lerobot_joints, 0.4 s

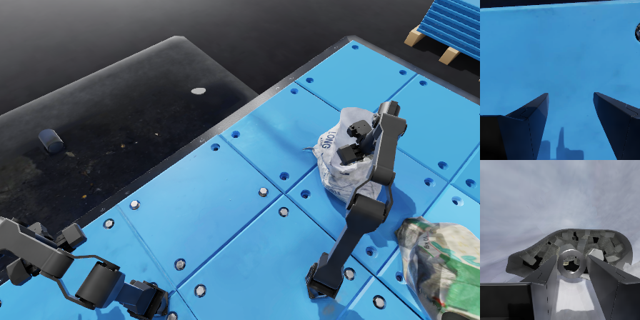R joints -31 115 107 -66 -5 -45, 388 -469 143, 27 -7 -96, 23 -96 14, 25. L joints 62 89 73 -68 0 26, 137 508 126, 5 10 -99, 59 -81 -6, 44. Camera -101 -13 944, 54 -4 -84, -10 -99 -2
{"right_j1.pos": -31.3, "right_j2.pos": 114.7, "right_j3.pos": 106.5, "right_j4.pos": -66.2, "right_j5.pos": -4.8, "right_j6.pos": -44.9, "right_grip.pos": 29, "left_j1.pos": 61.7, "left_j2.pos": 88.7, "left_j3.pos": 72.9, "left_j4.pos": -67.9, "left_j5.pos": -0.2, "left_j6.pos": 25.8, "left_grip.pos": 51}

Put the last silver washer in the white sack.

{"right_j1.pos": -31.0, "right_j2.pos": 117.2, "right_j3.pos": 100.7, "right_j4.pos": -60.3, "right_j5.pos": -3.8, "right_j6.pos": -44.9, "right_grip.pos": 16, "left_j1.pos": 61.7, "left_j2.pos": 88.7, "left_j3.pos": 72.9, "left_j4.pos": -67.9, "left_j5.pos": -0.2, "left_j6.pos": 25.8, "left_grip.pos": 51}
